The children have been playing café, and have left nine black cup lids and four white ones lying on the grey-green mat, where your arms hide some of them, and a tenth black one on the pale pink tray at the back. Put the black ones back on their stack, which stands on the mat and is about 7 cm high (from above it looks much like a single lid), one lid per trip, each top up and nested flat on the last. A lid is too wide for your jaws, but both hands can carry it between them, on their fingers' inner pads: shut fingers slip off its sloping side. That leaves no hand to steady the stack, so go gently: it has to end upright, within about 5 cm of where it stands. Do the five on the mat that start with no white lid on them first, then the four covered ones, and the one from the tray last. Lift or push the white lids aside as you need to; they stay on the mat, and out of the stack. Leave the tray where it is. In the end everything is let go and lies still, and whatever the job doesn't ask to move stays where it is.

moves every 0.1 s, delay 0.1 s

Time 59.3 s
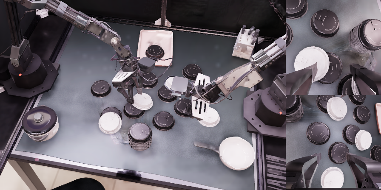C553 R538723408461584537473529408054 L499725418532584457545527585053

R491517475507514510500 L526505483490496493500
R493516482506511508500 L520508486492497494500
R495510491504506505500 L513504492495498496500
R497503496502501502500 L508499496497498498500
R498499499 L504497498
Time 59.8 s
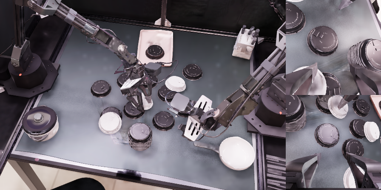C553 R535729400461578548455530416054 L506729413539577450543533584053

L504496499
L504496499
L504496499
L503497499
L503498499
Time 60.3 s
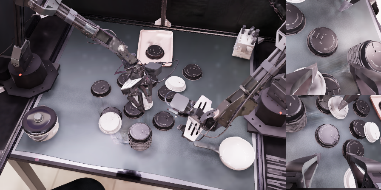C553 R535729400460578549456530416054 L506729413539577450543533584053

L502497499
hold
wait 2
R491507499501501500500 L511503502
R481515498 L521507504
R473522500 L528516504
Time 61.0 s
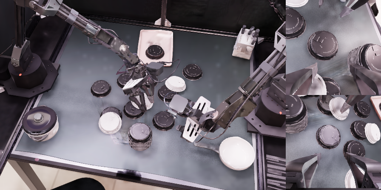C553 R532731399460577549456531416054 L510729412540576449544533584053

R470524503 L532522505
R476523505 L524523503501500500500
R484521505 L517520501
R495518506 L507517499
R503516508500501498500 L501515498500499501500
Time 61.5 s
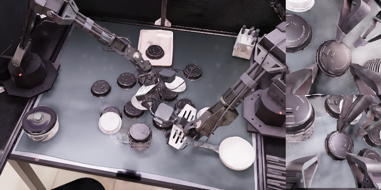C553 R523740399460577550455531416054 L519738413540577450544532584053

R505508513 L498508492
R505504516500502498500 L497502487500501501500
R506504523500503498500 L495497479499503500500
R508504528502505497500 L492495474499504500500
R508504523502504497500 L493496481499503500500
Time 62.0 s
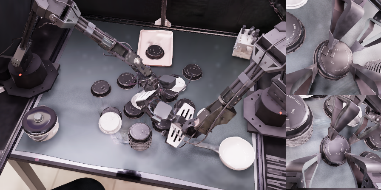C553 R522740401459577549455529416054 L518739409539577449545532583053

R508504520502504497500 L494496484
R508504520501505497500 L493496484499503500500
R508504519501504497500 L493496484499503500500
R508504519501504497500 L493497485499503500500
R509504519502505497500 L493497484499503500500
R508504519502505497500 L493497485500503500500
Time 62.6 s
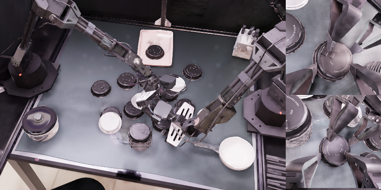C553 R522740402458577549456530415054 L519739408540577449544533584054

R508504519502505497500 L493497485500504500500
R509505519502505497500 L492497485499504500500
R508504519502505497500 L493497485499503500500
R509505519502504497500 L493497485499503501500
R505499516501504498500 L496491487499502500500
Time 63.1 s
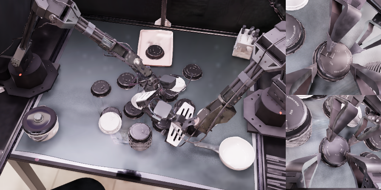C553 R522740402458577549456530415054 L519739408540577450544532584054

R500494513500504498500 L498485490499501499500
R500486511500504498500 L498476491
R500478510500504499500 L498468491499501498500
R497463506 L495456490
R495454504500502501500 L491449489
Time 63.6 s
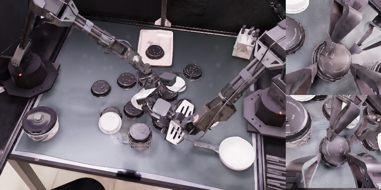C553 R522734402460578549456531416054 L518733408540577450542533584054

R486445497 L481441482500502499500
R479441491500503500500 L472437476
R468451481 L461448467
R459462475 L453463462
R459491478 L453495461501502500500
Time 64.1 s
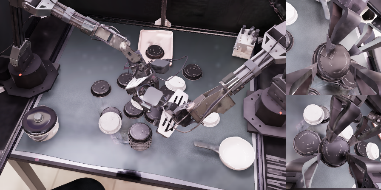C553 R510713393460577549456530416054 L507711399540577450543533584054

R462511484501503500500 L456520464501502501500
R477525497502503500500 L470531475
R490528507502503499500 L480529484
R496518514502503499500 L488519490
R498507515502503499500 L491513493
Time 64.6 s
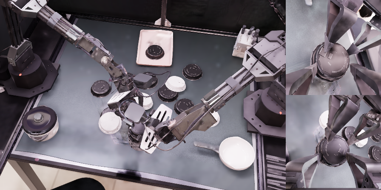C553 R501721385460577549456531416054 L498719390540577450543533584054

R499501516502503499500 L492508494
R499499516501503500500 L492508494
R499498516 L492507495
R499499516501503500500 L492508495
R499499515501503500500 L494506495
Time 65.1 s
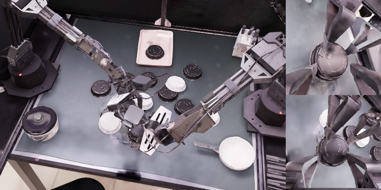C553 R501722385461577550456532416054 L497720390540577450543533584054

R499498514 L495503495
R499498514 L495503495
R499498514 L495503495
R498501513 L497507494501502500500
R498504512500502501500 L500510493
R498506511 L499510494
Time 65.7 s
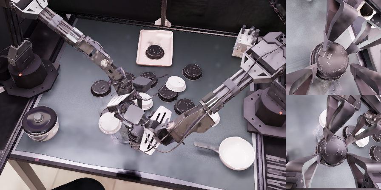C553 R501722385460577550455531416054 L497722390539577450543532584054

R499507511 L499508495
R499505499499499500500 L506505507500498499500
R499504489498498500500 L511506516500495499500
R501503480497497500500 L513502523500494499500
R502503472497495500500 L515498530501494499500
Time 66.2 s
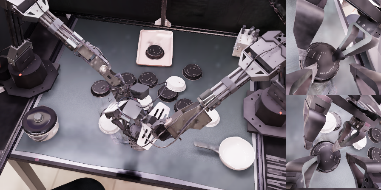C553 R500722390461576551452531418054 L495723386539576448546532582054

R502495470496495501500 L513495532501494499500
R503488468496495501500 L512493534501494499500
R509483475498496500500 L503485526501496500500
R514478483499497500500 L497477518
R509475495498499501500 L497474528500498498500
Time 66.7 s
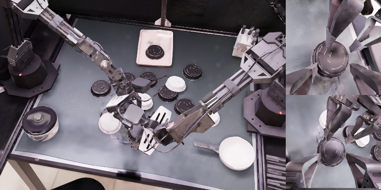C553 R502720385461577550454530417054 L495721392539577450544532584053

R504477504498500501500 L498477539500499498500
R500484528499502501500 L493485561500500499500
R497489548499503501500 L488491579500500500500
R495494561499504502500 L484497586499499500500
R495498562499503502500 L480503586499500501500
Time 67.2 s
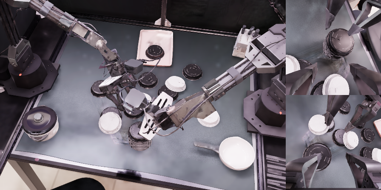C553 R502715401463577552449530419054 L488716412536577448550531581053

R496506559499502501500 L477510584499500502500
R496513557499502499500 L475516583499500503500
R495515556499502500500 L475516580499500502500
R495516557499502500500 L475515577498501501500
R495520550500501500500 L479516571498500500500
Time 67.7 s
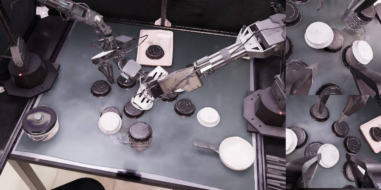C553 R500720431467577555443530424054 L478721444532577445556531577053

R495523544500501500500 L481520566499500501500
R495523531 L484521550499500502500
R495521519499499500500 L488519537
R496513505 L494511524
R497506496 L497505516
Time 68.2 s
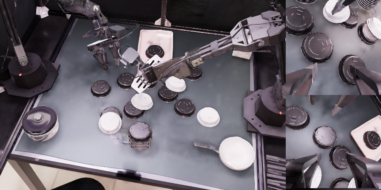C553 R499728449470577557440531426054 L472728461530577443559532574053

R497502491 L499502512
R497502491 L499501511
R497503491 L499501511
R498502491 L499501511
R499501492 L500501508
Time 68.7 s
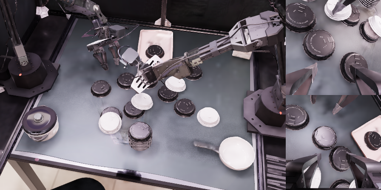C553 R498729448469577556441531425054 L472729462530577443558533575053

R499500495 L500500505
hold
hold
hold
hold
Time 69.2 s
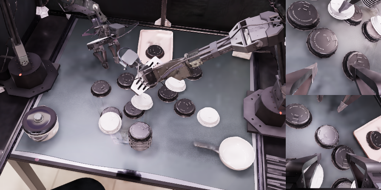C553 R498729446468577556441530425054 L472729464531577444557533576053

hold
R489506501500500499500 L511505497499502499500
R478513503 L522510495
R470519505 L529516492
R467520507 L533520490500501498500
R474519508 L525521490
R482517509 L517520492
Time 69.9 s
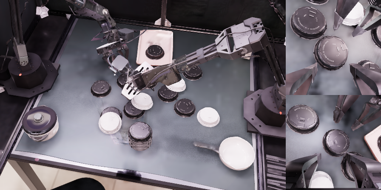C553 R488738446469578555442531424054 L482736462531576443558532574053

R494516508501501500500 L505515492500501501500
R502516509501501499500 L497513491
R505508513 L496504488
R505502517500501499500 L497498485
R510500527500504499500 L495497480500503500500
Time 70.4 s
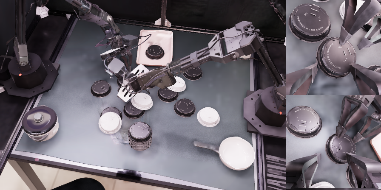C553 R485740448468577556443531424054 L484741460531576442558533574053

R513497537501506499500 L494496476499504500500
R512498531501506499500 L494496482
R512498527501505499500 L495497484499503501500
R512498527501505499500 L495497485499503501500
R511498528501505499500 L495497484499504501500
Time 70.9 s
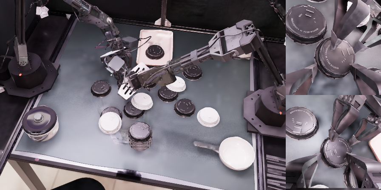C553 R486740450468577555443530424054 L484741458531576443558533574054

R511498527501505499500 L494497484499504501500
R511497527501506499500 L494497484499504501500
R511498528501506499500 L495498485499504501500
R511498528501506499500 L495497486499503500500
R512498528502506498500 L495497486499503500500
R506490525501506500500 L495496487500502501500
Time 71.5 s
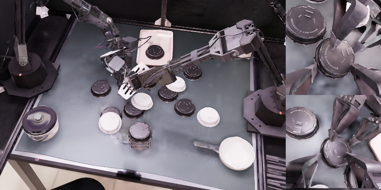C553 R486740450467577555443530424054 L484740458531576443558533575054

R500481522501506502500 L495495488501502501500
R500474519501506503500 L498487489
R500469517502504502500 L502479490501502499500
R505461510502503501500 L503468483
R508456504501503501500 L504460477500503498500
